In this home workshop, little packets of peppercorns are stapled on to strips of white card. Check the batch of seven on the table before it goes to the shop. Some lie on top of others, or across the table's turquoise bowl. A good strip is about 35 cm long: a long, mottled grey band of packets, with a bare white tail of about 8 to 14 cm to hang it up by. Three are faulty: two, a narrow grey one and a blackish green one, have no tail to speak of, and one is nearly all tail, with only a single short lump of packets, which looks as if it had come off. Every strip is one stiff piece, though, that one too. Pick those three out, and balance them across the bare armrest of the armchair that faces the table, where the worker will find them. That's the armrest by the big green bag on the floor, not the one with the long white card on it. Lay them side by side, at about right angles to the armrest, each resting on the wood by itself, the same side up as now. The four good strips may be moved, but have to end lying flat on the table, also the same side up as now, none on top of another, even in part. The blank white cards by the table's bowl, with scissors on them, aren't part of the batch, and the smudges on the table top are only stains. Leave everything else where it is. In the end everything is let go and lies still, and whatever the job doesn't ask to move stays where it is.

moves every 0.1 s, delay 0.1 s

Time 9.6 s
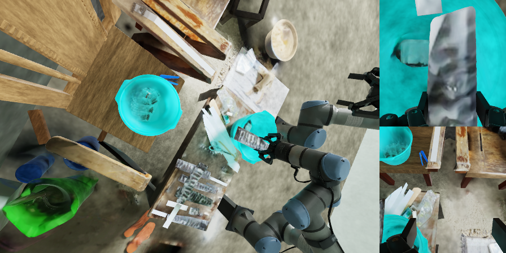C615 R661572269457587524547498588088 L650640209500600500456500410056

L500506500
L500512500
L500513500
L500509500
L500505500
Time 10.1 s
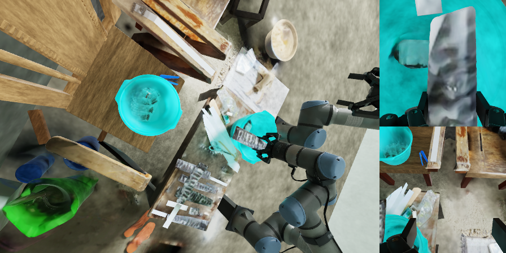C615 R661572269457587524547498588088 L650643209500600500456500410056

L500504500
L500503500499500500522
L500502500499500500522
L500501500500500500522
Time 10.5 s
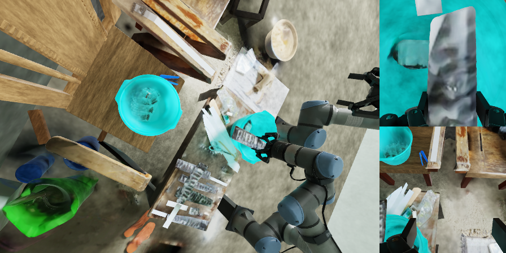C615 R661572269457587524547498588088 L650644209500600500456500410058

L500500500500500500518
L500494500
L500488500
L500482501
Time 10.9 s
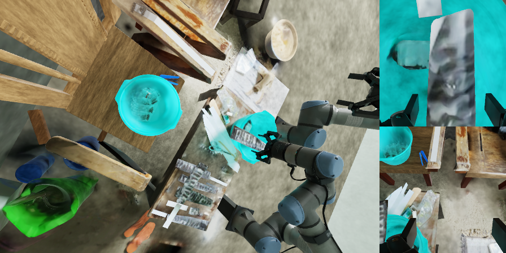C615 R661572269457587524547498588088 L650643208500600499456499410078

L500480501
L488471492501492500500
L476463482501484500500
L478473485501486500500
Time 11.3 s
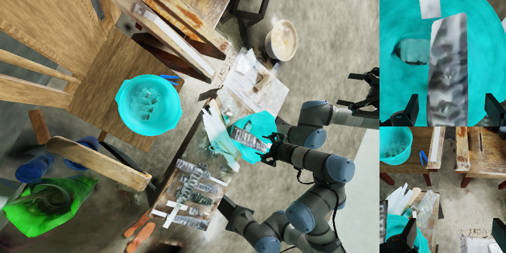C615 R661572269457587524547498588088 L649637208500600499458499409078

L491488494500494500500
hold
hold
hold
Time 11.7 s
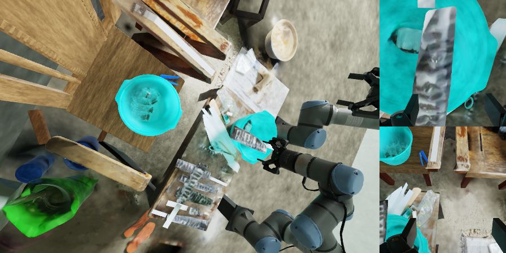C615 R661572269457587524547498588088 L644630204500600500469500405078

hold
L493503499500497500500
L473511494500489500500
L445523484500477500500
L421535472500466500500
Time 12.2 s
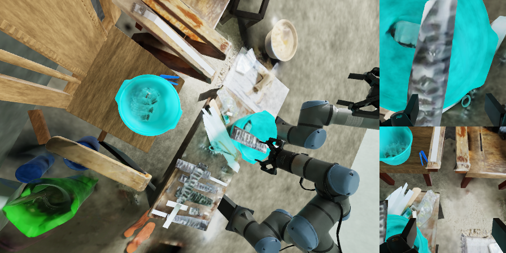C615 R661572269457587524547498588088 L638632203500600500477500403078

L407542458500458501500
L401546444499453501500
L403547431499450500500
L412546423500451500500
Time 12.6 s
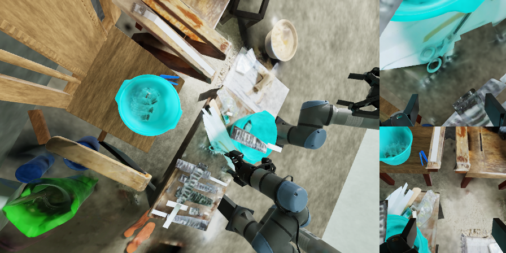C615 R661572269457587524547498588088 L609645190499600500522500403078

L427542422500454500500
L444535428500460500500
L461527441500469500500
L477517461500480500500
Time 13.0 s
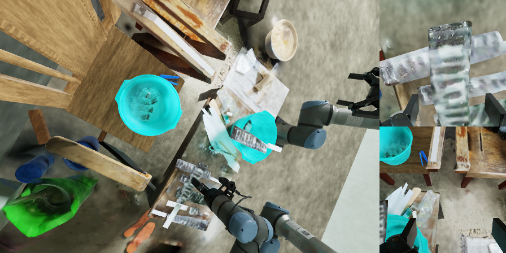C615 R661572269457587524547498588088 L579661159499600499576500436078

L491508483500491500500
L498502496
hold
hold
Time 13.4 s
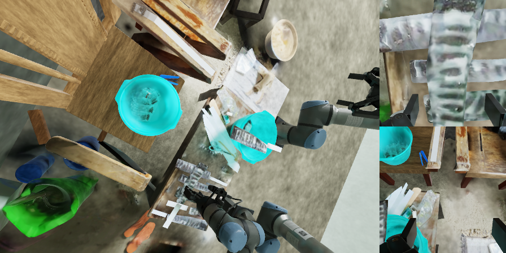C615 R661572269457587524547498588088 L574664152499600499584500446078

hold
L501506500
L500512500
L500517500
L500516500
L501516499
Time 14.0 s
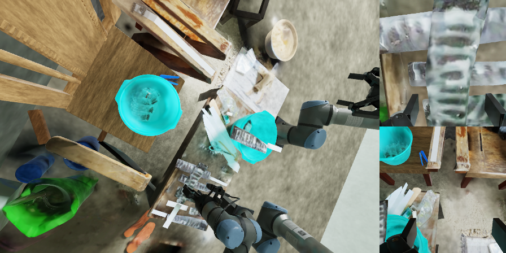C615 R661572269457587524547498588088 L574668153499600499584500446078

L501515499
L501511499
L500507500
L500505500
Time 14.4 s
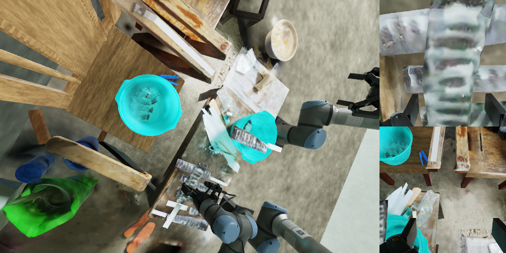C615 R661572269457587524547498588088 L574673153499600499584500446078

L500505500
L500504499
L500502500500500500460
L501501500500500500460
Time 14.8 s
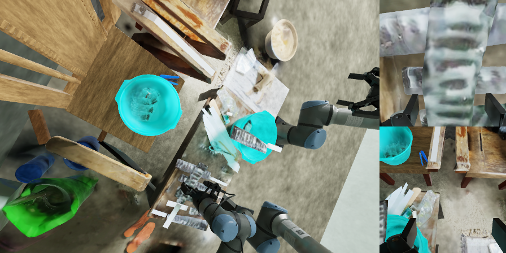C615 R661572269457587524547498588088 L574674153499600499584500446078

L501500500500500500460
L500500499499500500460
L500500499499500500460
L500500500500500500460
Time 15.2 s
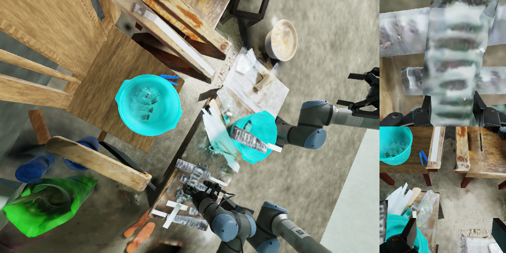C615 R661572269457587524547498588088 L574674153499600499584500446048

L500494501500500500460
L500488500
L499477499
L499472500
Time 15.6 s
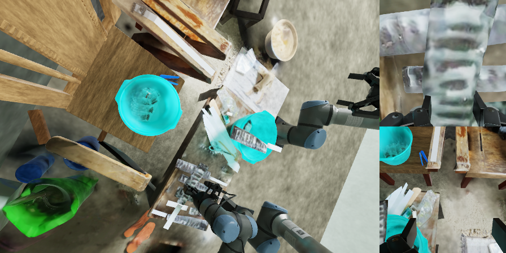C615 R661572269457587524547498588088 L575672152499600498584500446048

L499479500
L499491500
hold
hold
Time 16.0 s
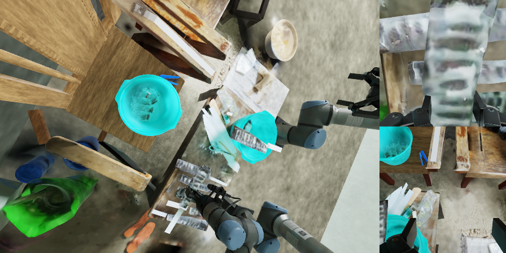C615 R661572269457587524547498588088 L575666152499600498584500446048

hold
L501499502500498500490
L503500504501495500490
L505501507501491500490
L506502509500488500490
L509502512500486500490
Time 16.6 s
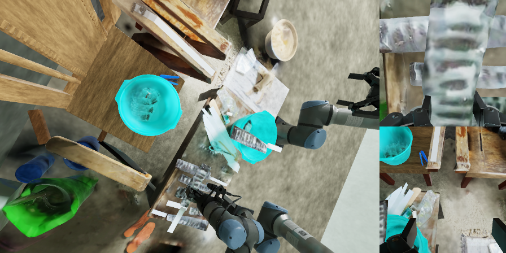C615 R661572269457587524547498588088 L576666154499600499588500452048

L510502513500484500490
L511502514501482500490
L512504515500479500490
L513503517500478500490
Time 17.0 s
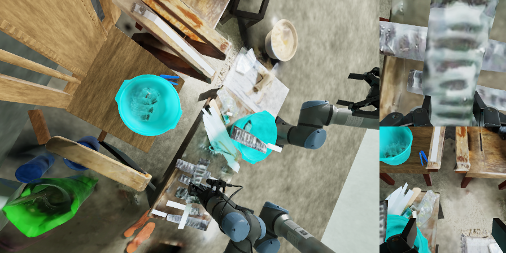C615 R661572269457587524547498588088 L579666159499600499596500472048

L514503518500477500490
L515503518501476500490
L516504518501475500490
L517504518500475500490
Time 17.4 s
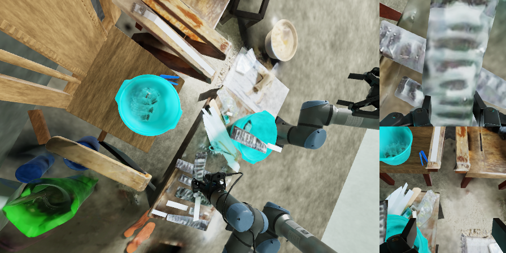C615 R661572269457587524547498588088 L584667165499600499600501502048

L518504518500475500490
L517504518500476500490
L517504517500476500490
L517504517500477499490
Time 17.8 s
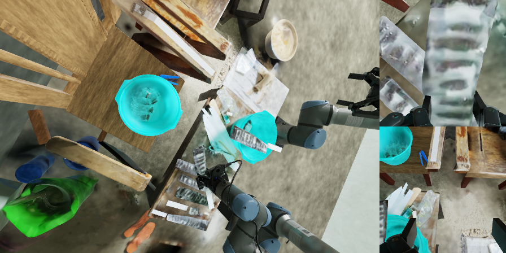C615 R661572269457587524547498588088 L590669171499600499596501530048

L516503516500477500490
L516503515501478500490
L515503513500480500490
L514503511500482499490
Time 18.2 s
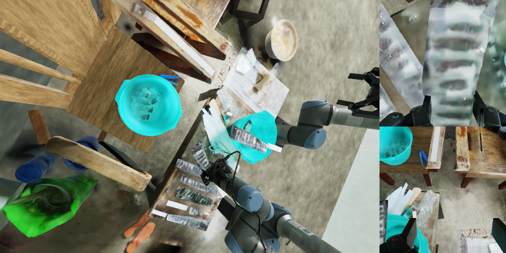C615 R661572269457587524547498588088 L596670177500600500583501556048

L513503510500484499490
L510502509500486500490
L508502508500489500490
L506502505500492500490
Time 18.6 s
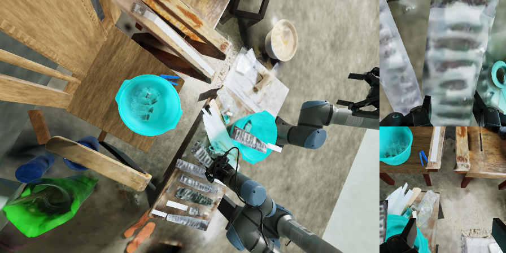C615 R661572269457587524547498588088 L601670181500600500568500574048

L504502503500496500490
L502501501
hold
hold
